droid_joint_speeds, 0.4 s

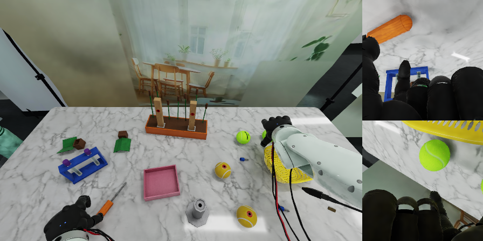R joints -52 -37 27 -77 -53 29 19, 559 -398 89, 19 -9 -98, -93 30 -21, 82, tips -31 -91 203, -21 -196 195, -10 -130 105, 7 -131 92, 23 -123 99. L joints 132 -96 -86 -122 96 37 -18, 274 270 59, 31 -17 -94, 47 88 0, 45, tips -34 116 208, -38 177 193, -21 130 100, -12 126 85, 11 123 92. Camera 170 -11 611, 68 0 -74, 0 -100 0

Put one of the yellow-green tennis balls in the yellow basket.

[0.00, -0.19, 0.17, 0.33, -0.06, 0.04, 0.01, 0.09, 0.000, 0.000, 0.000, 0.000, 0.000, 0.000, 0.000, 0.000, 0.000, 0.000, 0.000, 0.000, 0.000, 0.000, 0.000, 0.00, 0.00, 0.00, 0.00, 0.00, 0.00, 0.00, 0.49, 0.000, 0.000, 0.000, 0.000, 0.000, 0.000, 0.000, 0.000, 0.000, 0.000, 0.000, 0.000, 0.000, 0.000, 0.000]
